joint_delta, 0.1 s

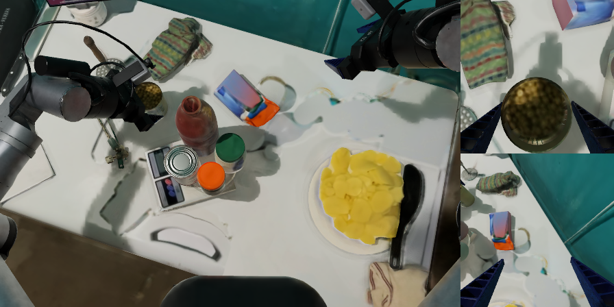R joints -73 -65 32 -73 -91 79 -112, 557 -241 259, 44 44 -78, 71 -71 0, 97. L joints -58 58 -50 -74 93 54 126, 521 188 53, 32 -47 -82, -83 -56 0, 100. Camera 183 -14 910, 23 0 -97, 0 -100 0

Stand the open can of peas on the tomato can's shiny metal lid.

R500500500500500500500501 L497493498509499500504501
